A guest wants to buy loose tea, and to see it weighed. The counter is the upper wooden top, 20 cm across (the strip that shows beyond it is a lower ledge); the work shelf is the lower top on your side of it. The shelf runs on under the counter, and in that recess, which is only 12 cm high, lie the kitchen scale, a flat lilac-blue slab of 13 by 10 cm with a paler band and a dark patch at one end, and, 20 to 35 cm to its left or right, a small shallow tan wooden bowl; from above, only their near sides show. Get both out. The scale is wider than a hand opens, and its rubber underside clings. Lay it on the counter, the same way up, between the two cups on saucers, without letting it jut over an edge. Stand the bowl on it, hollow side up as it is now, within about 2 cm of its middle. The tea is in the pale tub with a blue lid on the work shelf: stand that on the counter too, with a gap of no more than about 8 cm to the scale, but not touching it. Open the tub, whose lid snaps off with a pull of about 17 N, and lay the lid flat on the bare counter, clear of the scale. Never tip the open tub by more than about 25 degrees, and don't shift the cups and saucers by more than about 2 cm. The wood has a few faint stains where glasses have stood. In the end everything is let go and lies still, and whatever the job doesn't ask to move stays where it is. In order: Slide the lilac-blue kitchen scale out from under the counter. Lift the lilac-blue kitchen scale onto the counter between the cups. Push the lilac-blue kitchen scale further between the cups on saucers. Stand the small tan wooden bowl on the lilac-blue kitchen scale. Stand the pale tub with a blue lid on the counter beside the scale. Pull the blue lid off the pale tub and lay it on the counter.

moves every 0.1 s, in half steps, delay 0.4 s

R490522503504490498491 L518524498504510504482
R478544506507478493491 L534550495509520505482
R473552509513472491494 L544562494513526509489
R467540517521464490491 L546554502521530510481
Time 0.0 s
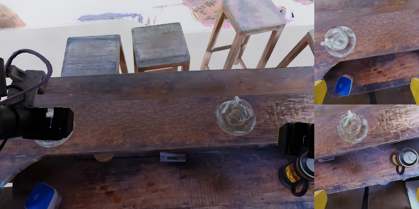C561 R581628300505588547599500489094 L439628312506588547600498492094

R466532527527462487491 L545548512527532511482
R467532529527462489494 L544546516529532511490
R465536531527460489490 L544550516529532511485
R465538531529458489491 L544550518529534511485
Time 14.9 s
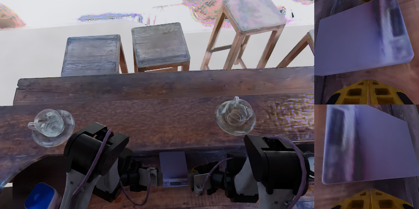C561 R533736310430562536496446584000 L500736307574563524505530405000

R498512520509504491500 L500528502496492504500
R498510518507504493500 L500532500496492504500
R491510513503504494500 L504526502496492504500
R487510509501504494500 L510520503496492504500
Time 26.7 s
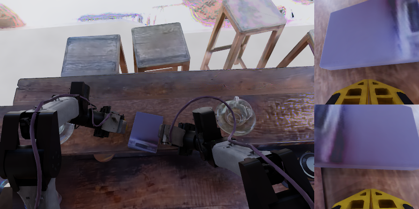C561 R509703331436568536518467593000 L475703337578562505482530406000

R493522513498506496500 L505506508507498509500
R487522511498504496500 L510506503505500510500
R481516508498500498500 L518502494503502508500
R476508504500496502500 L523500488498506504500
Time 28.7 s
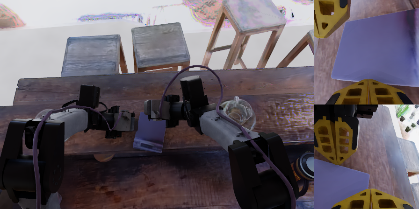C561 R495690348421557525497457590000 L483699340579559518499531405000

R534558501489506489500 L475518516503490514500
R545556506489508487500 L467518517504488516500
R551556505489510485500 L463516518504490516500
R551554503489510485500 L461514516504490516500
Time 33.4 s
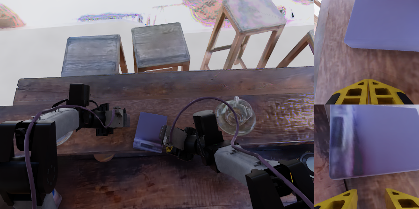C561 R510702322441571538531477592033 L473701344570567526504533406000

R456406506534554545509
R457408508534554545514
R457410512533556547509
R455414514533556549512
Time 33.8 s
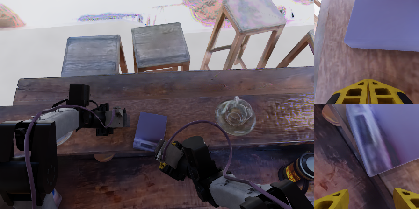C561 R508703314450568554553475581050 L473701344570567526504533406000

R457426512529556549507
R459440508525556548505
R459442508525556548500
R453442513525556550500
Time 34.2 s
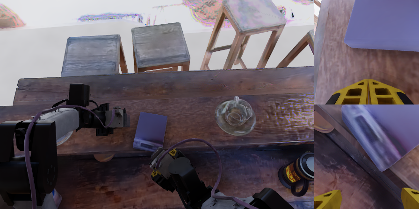C561 R505702310463561570573473563065 L473701344570567526504533406000

R446438519525558552500
R444440523525558554500
R450446519521554550500
R463454514516540543500
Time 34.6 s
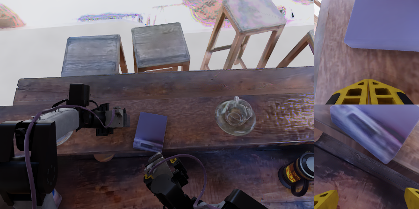C561 R504705308478557579586473543069 L473701344570567526504533406000

R471458513514528537500
R471462517511518531500
R464464520511510529500
R458464520511506529500
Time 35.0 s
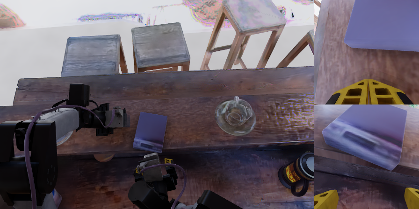C561 R499704310496548587597482514069 L473701344570567526504533406000

R458464522513504529500
R456462518513502529500
R457456516513500529500
R457450514513500529500
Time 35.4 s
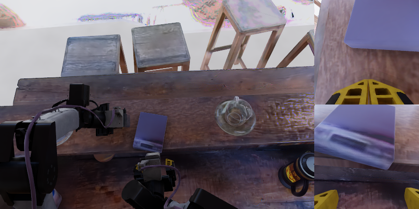C561 R500706311503548588598484506069 L473701344570567526504533406000

R457448514513498529500
R457448514513498529500
R459450512511498527500
R461452512510496525500
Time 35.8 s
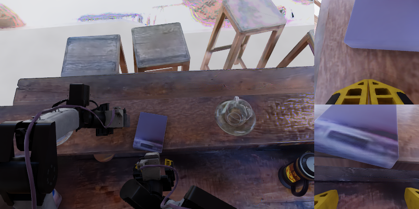C561 R499707312505547588599484504069 L473701344570567526504533406000

R467456511510496523500
R474464506508496517500
R482480504503496512500
R490494499
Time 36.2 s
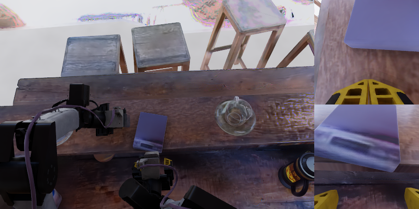C561 R498706313503546589599488502069 L473701344570567526504533406000

R494502497
R498502496
hold
hold
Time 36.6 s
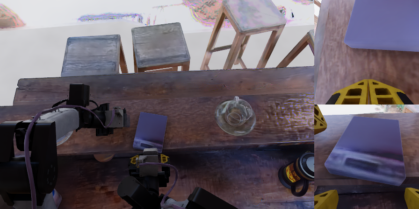C561 R495701314499543590600496503069 L473701344570566526504533406000

hold
hold
R504504500
R499506508
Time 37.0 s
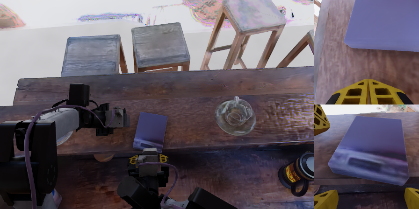C561 R494701314498543590600497504069 L473701344570566526504533406000

R496508516498498500500
R495504527500500502500
R497504530
R504506540500502500500
R506510544
R507516548500502496500
R505520552
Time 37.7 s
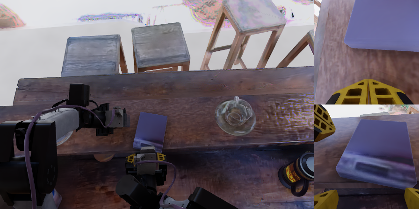C561 R492700315496542590600500505069 L473701344570566526504533406000

R507524556499500494500
R511528553497500492500
R507528533497498492500
R506528518497498492500
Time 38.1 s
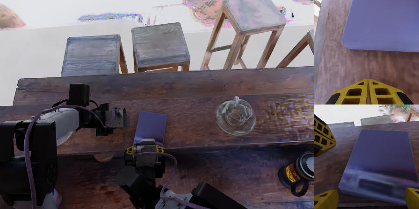C561 R491697321496541591600503503069 L473701344570566526504533406000

R505534491493496489500
R506538475491494487500
R505540473491494487500
R509538467491496487500
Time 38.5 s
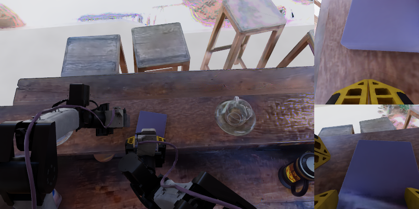C561 R492697329497540591600503502069 L473701344570566526504533406000

R510536461491496489500
R512534459491496489500
R514532460491498489500
R517530466491500489500
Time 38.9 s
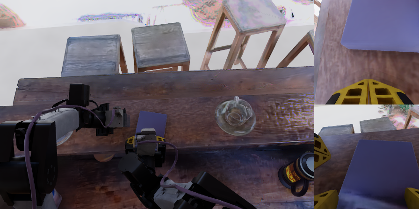C561 R491697328497540591600502503069 L473701344570566526504533406000

R519528468491500491500
R521526468491500491500
R522526474491502491500
R520526480493502491500
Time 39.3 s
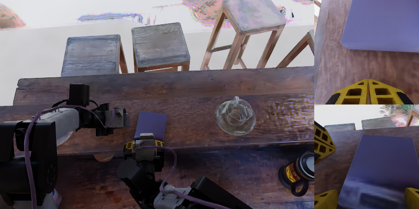C561 R490697324495540591600501505069 L473701344570566526504533406000

R519526486493502491500
R519526488493502491500
R519526486493502491500
R519526486493502491500
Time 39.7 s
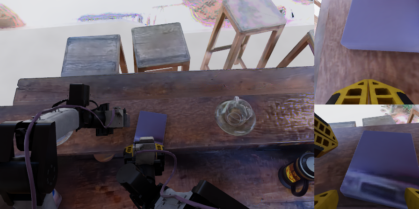C561 R491697321494541591600501506069 L473701344570566526504533406000

R519526488495502490500
R517526490495502490500
R515524493495502490500
R516524495493502491500
R514524495493502491500
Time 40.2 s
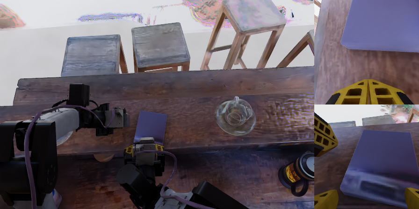C561 R491697321494542591600501505069 L473701344570566526504533406000

R514522495493502491500
R512520495495502492500
R512520495495500492500
R512520495495500492500
R510520495495500494500
R506518497495500494500
R504512502
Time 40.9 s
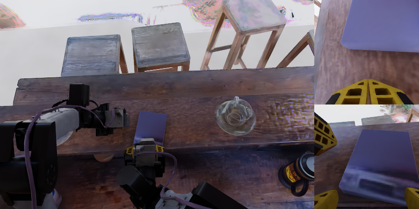C561 R491697320495541591600500505069 L473701344570566526504533406000

R502508504
R499500508
R499500508
R499500508
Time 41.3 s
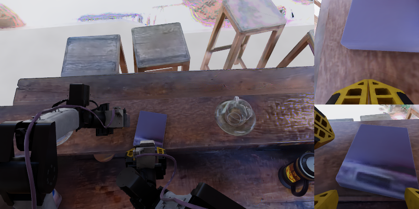C561 R493700318497544590600496505069 L473701344570566526504533406000

R499500508
R499500506
R499500506
R499500506
R499500506
R499500508
R500506502500516504500
R500512498500532504500
R502514502500538504500
R504514502500538502500
R500482516509528507500
R485454532518518516500
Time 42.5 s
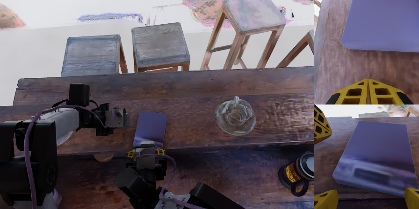C561 R492701318502544590600496500069 L473701344570566526504533406000

R478436538524512520500
R474428541528510521500
R473422551531512525500
R473414559533514527500
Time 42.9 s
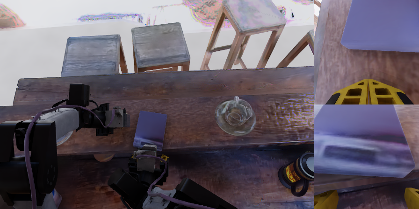C561 R497709317517550585598489487069 L473701344570566526504533406000

R475410571535514527500
R474408585535514529500
R475406597537514529500
R474402609539516532500
R476402609540516536500
R500500500500500500500
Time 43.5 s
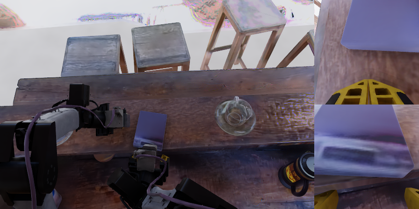C561 R497709317517550585598488487069 L473701344570566526504533406000

R500500500500500500500
R496492478
R483474490504496502500
R463456512511496513500
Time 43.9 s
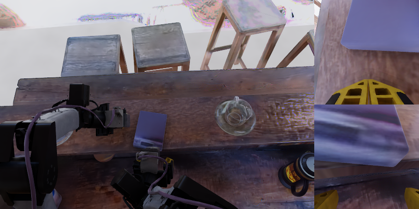C561 R502713320522553582597481485069 L473701344570566526504533406000

R458452518516496517500
R454450520516496519500
R454450520518496518500
R459440494518496518500
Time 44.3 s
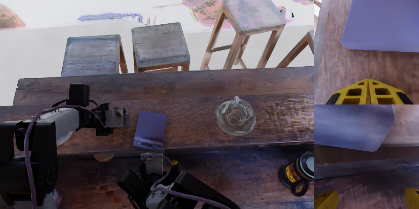C561 R507718315528556578595471487069 L473701344570566526504533406000

R465432467516498519500
R478424464513486515488
R497426472511476507488
R512430495506464501477
R501428514506454501484
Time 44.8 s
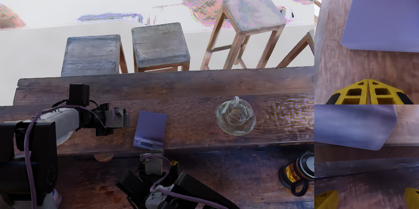C561 R504715312524556579596475489069 L473701344570566526504533406000

R491426531506446503480
R484426538506442503488
R479434536506436501486
R475438535506434501492
